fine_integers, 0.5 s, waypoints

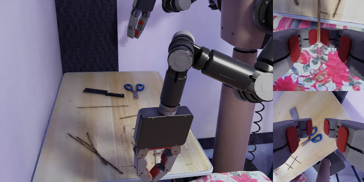R 430 -420 260, 32 -2 -95, -67 -72 -21, 35. L 490 445 33, 13 -18 -98, -99 -13 -11, 11. Camera 632 1169 659, -13 -90 -41, -99 14 0
43012,-42011,26008,-27775,11375,-4752,3501,49004,44527,3297,22980,-20399,3367,1059

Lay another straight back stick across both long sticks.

42987,-42016,25983,-27787,11398,-4729,3642,49054,42473,5977,22897,-20511,3425,1000
